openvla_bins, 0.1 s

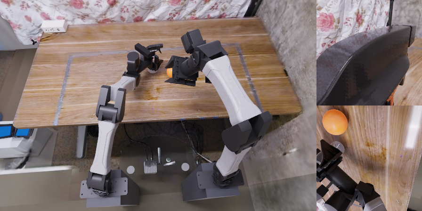R 36 -126 761, -33 13 94, -4 99 -15, 56. L -4 -263 1058, 68 -61 40, 73 60 -33, 59. Camera 873, 0 -47 -88

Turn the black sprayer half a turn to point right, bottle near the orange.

128 128 127 128 127 128 192 128 128 128 128 128 128 195
